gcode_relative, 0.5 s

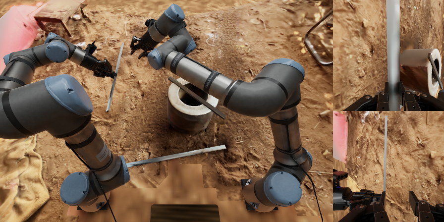R 631 205 334, 10 66 -75, 3 -75 -66, 44. L 568 338 248, 0 -71 -71, 0 -71 71, 21. Camera -91 35 941, 52 1 -85, 0 -100 -1

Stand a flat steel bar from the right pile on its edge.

T1 G91 G1 X-12.3 Y39.5 Z-27.3 A1.4 B2.3 C1.3 S44.4
T2 G91 G1 X0.0 Y0.0 Z0.0 A0.0 B0.0 C0.0 S0.4
